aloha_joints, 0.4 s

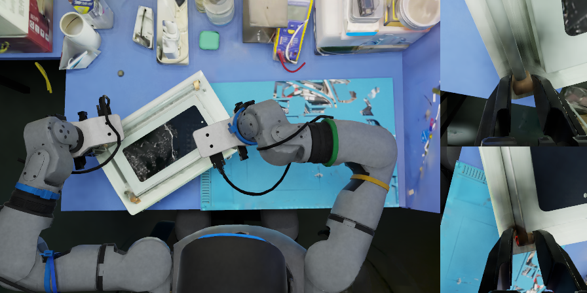R joints -86 -38 59 -25 28 68 63, 221 15 153, -6 33 -94, 93 35 6, 21. L joints -90 108 -87 -17 -23 29 -77, 209 274 152, 2 -13 -99, -97 -25 1, 21. Camera 146 8 847, 8 4 -100, 0 -100 -4
[-1.576, 1.885, -1.527, -0.292, -0.407, 0.512, -1.343, 0.25, -1.506, -0.655, 1.022, -0.429, 0.482, 1.192, 1.097, 0.26]

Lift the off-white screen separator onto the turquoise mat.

[-1.598, 1.773, -1.506, -0.332, -0.402, 0.621, -1.337, 0.00, -1.432, -0.769, 0.963, -0.542, 0.513, 1.247, 1.071, 0.00]
